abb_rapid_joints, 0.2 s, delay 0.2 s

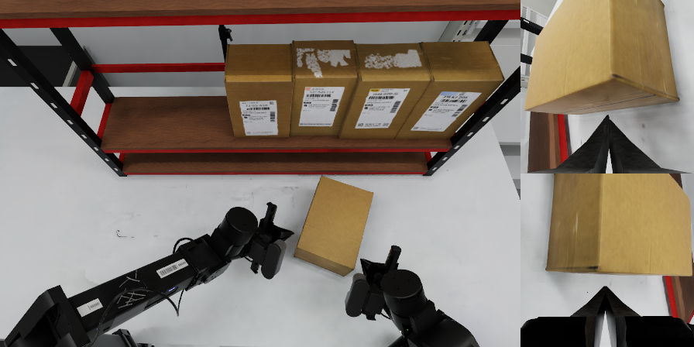R joints 33 29 30 -43 15 -55, 200 -229 76, 70 19 -69, 72 -24 66, 0. L joints -46 92 50 7 16 71, 265 -56 77, 32 -76 -57, -66 25 -71, 0. Camera 66 -15 795, 45 3 -89, 1 -100 -3
T_ROB_R: MoveAbsJ [33.0,29.3,29.6,-43.2,14.5,-54.7], vmax, fine, tool0;
T_ROB_R: g_MoveTo 0.0;
T_ROB_L: MoveAbsJ [-46.0,92.4,49.8,7.2,15.6,71.3], vmax, fine, tool0;
T_ROB_L: g_MoveTo 0.0;

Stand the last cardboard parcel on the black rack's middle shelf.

T_ROB_R: MoveAbsJ [41.1,29.3,21.4,-32.3,21.6,-50.7], vmax, fine, tool0;
T_ROB_L: MoveAbsJ [-47.7,98.5,44.9,23.6,17.7,72.3], vmax, fine, tool0;
